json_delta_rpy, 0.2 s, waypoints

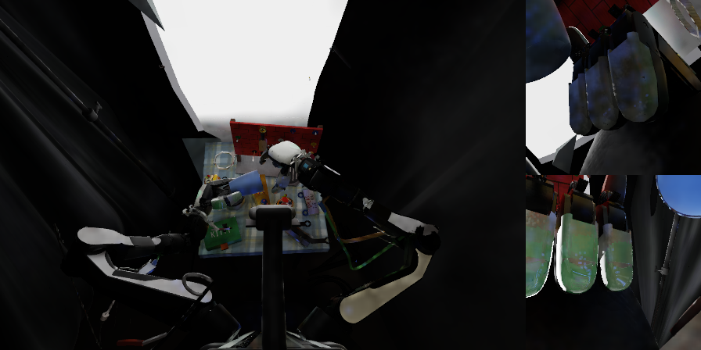R 419 -2 229, -27 76 -59, -93 -37 -6, 95, tips 44 139 70, 55 19 87, 27 85 -5, 45 78 -12, 57 81 -32. L 376 114 211, 49 -72 49, 86 28 -43, 59, tips 35 -115 75, 39 -33 83, 18 -76 6, 34 -76 -8, 48 -75 -21. Camera -30 3 1076, 47 2 -88, 1 -100 -1

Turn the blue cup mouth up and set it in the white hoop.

{"right": {"position": {"x": -0.2, "y": 8.3, "z": 6.3}, "rotation": {"roll": -0.4, "pitch": -0.1, "yaw": -0.4}}, "left": {"position": {"x": 2.0, "y": 3.4, "z": 0.8}, "rotation": {"roll": -1.5, "pitch": -0.2, "yaw": 0.5}, "grip": 0.16, "thumb": {"thumb_x": 0.0, "thumb_y": 0.1, "thumb_z": 0.0}}}
